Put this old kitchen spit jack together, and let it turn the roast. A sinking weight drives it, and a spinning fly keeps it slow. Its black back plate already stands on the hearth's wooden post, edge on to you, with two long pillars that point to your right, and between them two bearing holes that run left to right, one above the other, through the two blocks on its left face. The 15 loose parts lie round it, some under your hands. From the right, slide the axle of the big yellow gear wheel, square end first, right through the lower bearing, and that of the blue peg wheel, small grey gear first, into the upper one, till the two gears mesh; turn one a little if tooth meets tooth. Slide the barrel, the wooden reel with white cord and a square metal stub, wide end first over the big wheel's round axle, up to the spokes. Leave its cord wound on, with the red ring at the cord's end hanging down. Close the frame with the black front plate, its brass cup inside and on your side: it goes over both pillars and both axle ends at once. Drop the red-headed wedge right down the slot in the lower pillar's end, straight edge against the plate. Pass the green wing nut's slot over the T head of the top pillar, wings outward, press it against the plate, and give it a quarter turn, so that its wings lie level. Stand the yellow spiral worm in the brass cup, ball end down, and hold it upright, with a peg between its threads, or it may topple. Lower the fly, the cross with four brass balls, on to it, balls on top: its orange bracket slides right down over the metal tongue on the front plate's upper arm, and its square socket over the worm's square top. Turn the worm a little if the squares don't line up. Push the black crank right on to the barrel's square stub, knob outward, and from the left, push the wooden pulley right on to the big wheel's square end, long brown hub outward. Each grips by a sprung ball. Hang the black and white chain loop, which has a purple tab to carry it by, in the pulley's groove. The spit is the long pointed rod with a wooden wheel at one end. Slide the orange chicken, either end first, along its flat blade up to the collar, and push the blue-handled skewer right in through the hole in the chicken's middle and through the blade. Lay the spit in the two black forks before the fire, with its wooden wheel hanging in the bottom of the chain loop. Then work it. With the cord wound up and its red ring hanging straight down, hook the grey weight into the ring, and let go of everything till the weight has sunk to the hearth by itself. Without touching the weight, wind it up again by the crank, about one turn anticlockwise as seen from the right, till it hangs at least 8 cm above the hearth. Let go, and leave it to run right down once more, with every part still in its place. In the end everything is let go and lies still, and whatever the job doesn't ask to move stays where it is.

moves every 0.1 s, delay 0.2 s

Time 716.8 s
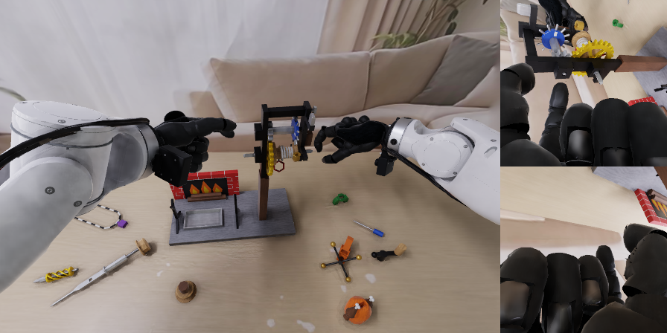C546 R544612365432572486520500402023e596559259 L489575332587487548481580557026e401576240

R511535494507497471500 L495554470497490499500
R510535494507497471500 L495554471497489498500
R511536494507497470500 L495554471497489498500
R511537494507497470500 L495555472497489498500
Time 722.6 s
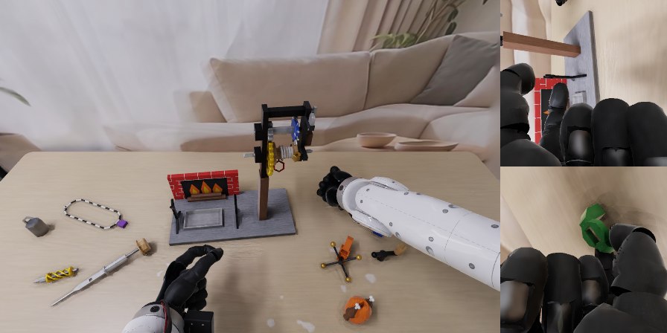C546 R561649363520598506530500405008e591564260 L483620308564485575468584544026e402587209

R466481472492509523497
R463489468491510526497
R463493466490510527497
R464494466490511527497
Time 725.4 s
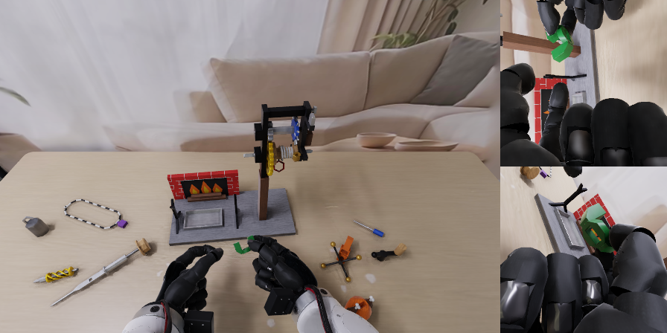C546 R500624318450452572519413455008e575596203 L483620308564485575468584544026e402587209

R497493501493510513497
R500497501498503504497
R502499501
hold
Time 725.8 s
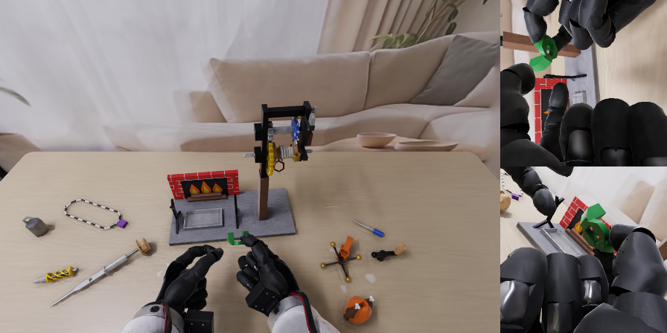C546 R498622318470453583530413461008e566598198 L483620308564485575468584544026e403587210

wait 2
L506500508501502497500
L511501513502504495500
L508501513502504495500
L506501511501502497500
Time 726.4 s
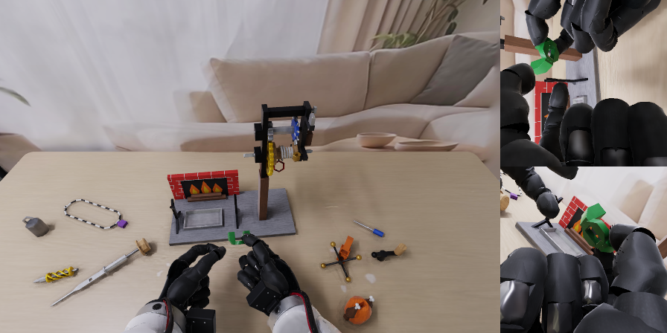C546 R498622318470453583530413461008e566598198 L486620310565482573473585546026e403588211

L506500510501501499500
L507499508
L505500506501501499500
L505500505
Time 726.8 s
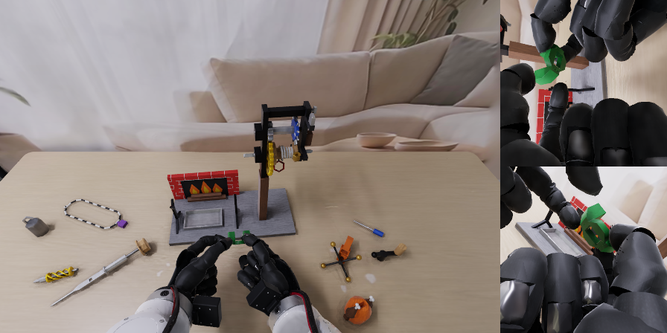C546 R498622318470452583530413461008e566598198 L488620314566478572476585547026e405589213

L504500505
L505499505
L505499505
L503500503
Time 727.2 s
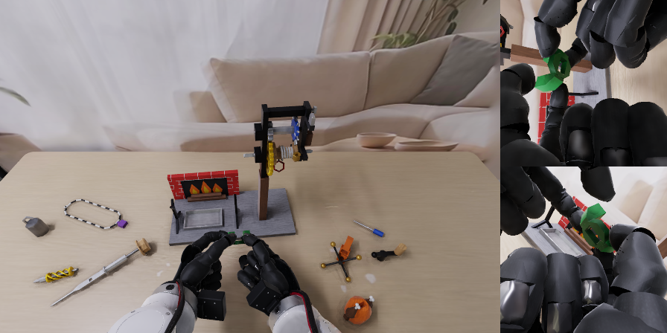C546 R498622318470452583530413461008e566598198 L490620316566477571478585548026e406589215

hold
hold
hold
hold
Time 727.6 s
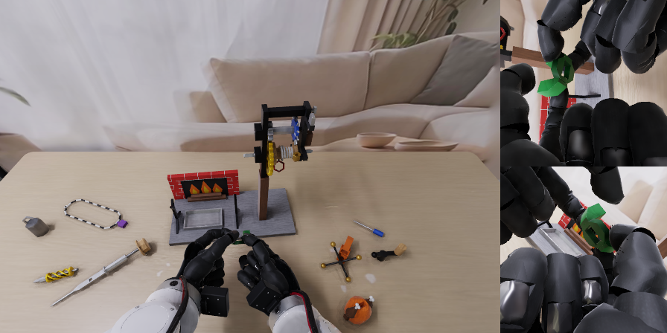C546 R498622318470452583530413461008e566598198 L491620317567477571478585548026e407590216

hold
hold
L500500500500500500477
L500500500500500500477
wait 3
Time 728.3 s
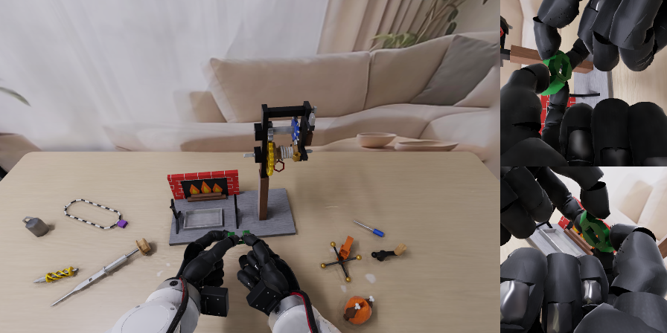C546 R498622318470452583530413461008e566598198 L491620317566478571477585548009e407590216

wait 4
R500500500500500500519
R500500500500500500519
R500500500500500500508
hold
hold
hold
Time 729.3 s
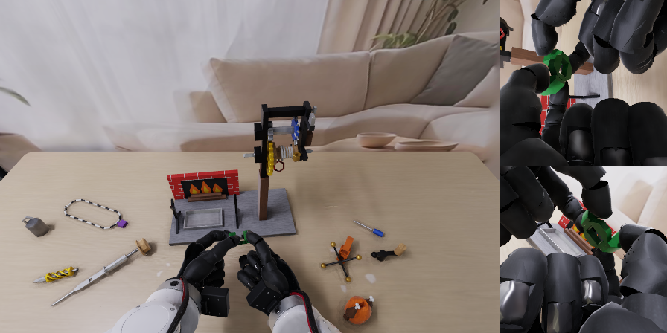C546 R498622318470452583530413461019e568598197 L491620317567477571478585548009e407590216

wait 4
R506506489501498499500
R513512478502495497500
R521507485504486491500
R524495498508477487500
R528486508510475486500
R527485510510475486500
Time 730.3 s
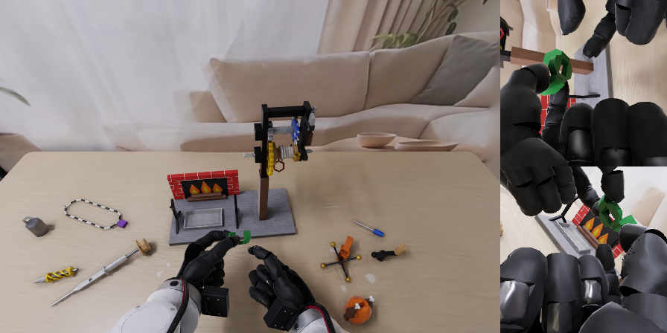C546 R504624312449452571530413462019e580594199 L491620317567477571478585548009e407590216

R525486510510474486500
R525489511510475485500
R520492511510475485500
R515494509509474486500
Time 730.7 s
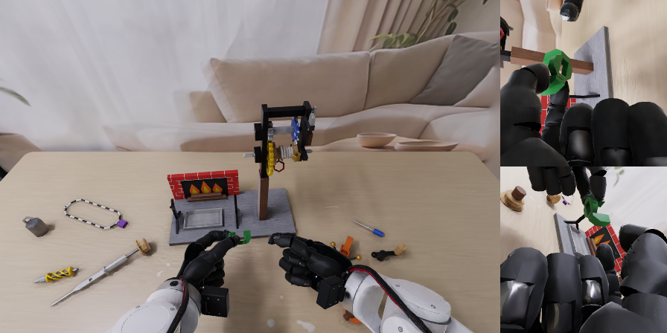C546 R514618316419456539528413460019e597585213 L491620317567477571478585548009e407590216

R510496510509475486500
R506498511509475485500
R498499510509475486500
R495500511509475486500
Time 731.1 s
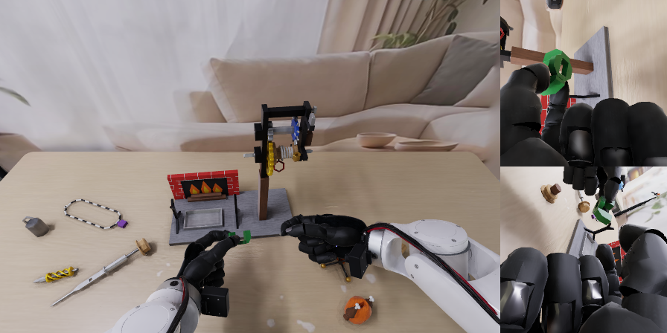C546 R518616318404472498526413458019e601578231 L491620317567477571478585548009e407590216

R488502509509474486500
R484502510509475486500
R482503510509475486500
R482503510509474486500
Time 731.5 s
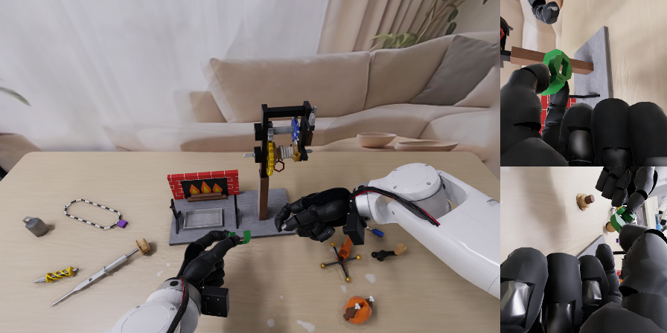C546 R513617321409494460525414456019e593571251 L491620317567477571478585548009e407590216

R482503510509474486500
R482504510509475486500
R490503507505486492500
R498501504501497497500
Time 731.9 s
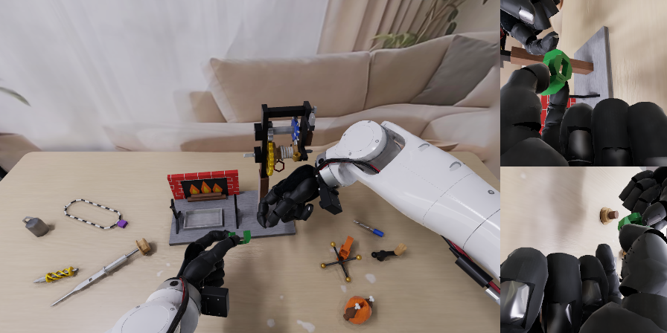C546 R505618324432518429526415454019e580564266 L491620317567477571478585548009e407590216

R497500500
R497499500
R497499500
R497499500
